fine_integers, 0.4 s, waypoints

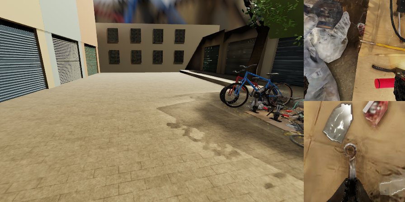R 515 78 29, 49 13 -86, 1 -99 -14, 8. L 279 269 303, 46 -1 -89, -4 -100 -1, 94. Camera -2946 -2132 1131, 22 93 -28, 97 -23 0
51524,7778,2881,-28996,389,-7618,752,27937,26865,30326,30505,-571,7379,9400

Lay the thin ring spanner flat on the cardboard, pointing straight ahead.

52425,7974,1169,-28886,1004,-7953,0,27928,26856,30338,30501,-569,7382,9400
